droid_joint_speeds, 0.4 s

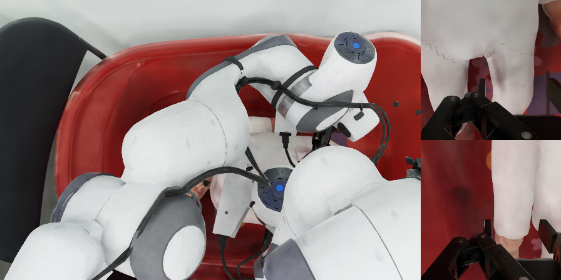R joints 34 34 -14 -148 -24 184 150, 376 -127 67, 6 -8 -99, 97 -25 8, 59. L joints -21 77 -35 -59 34 118 44, 528 -218 63, -17 4 -99, 97 -14 -17, 72. Camera 156 7 1269, 30 0 -95, -1 -100 0

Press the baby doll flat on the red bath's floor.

[0.01, -0.67, 0.01, -0.23, 0.25, -0.44, -0.36, 0.34, 0.17, -0.38, -0.10, -0.22, -0.09, -0.20, -0.02, 0.18]
